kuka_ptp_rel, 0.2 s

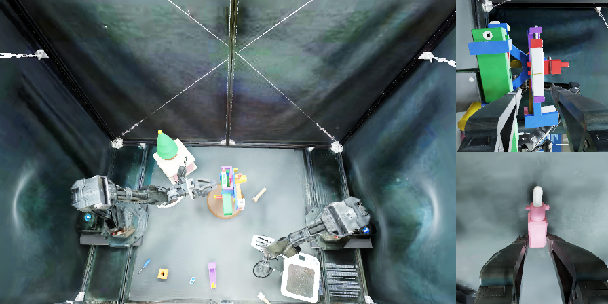R joints 22 11 36 -13 52 -39, -70 -188 14, 22 -8 -97, 34 94 0, 18. L joints 19 0 59 1 -62 -93, 131 56 222, 31 -95 5, 3 6 100, 32. Camera -217 19 1256, 44 -1 -90, 1 -100 2

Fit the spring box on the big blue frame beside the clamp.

R: PTP_REL {A1 0.00, A2 0.00, A3 0.00, A4 0.00, A5 0.00, A6 0.07}
R: GRIP(0.0)
L: GRIP(32.4)
